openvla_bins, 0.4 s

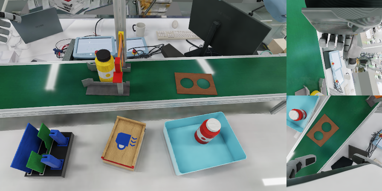R 196 -320 496, -5 55 83, -69 -62 37, 69, tips -28 75 214, -28 165 215, -33 93 138, -54 91 136, -77 93 132. L -401 -247 541, 80 -12 59, -60 -29 75, 0, tips 4 121 187, 7 136 191, 21 107 130, 41 110 127, 63 116 119. Camera 825, 5 -56 -83

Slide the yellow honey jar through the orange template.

128 128 128 128 128 128 185 128 128 128 128 128 128 128 128 128 128 128 128 128 128 128 182 152 198 125 150 164 0 128 128 128 128 128 128 128 128 128 128 128 128 128 128 128
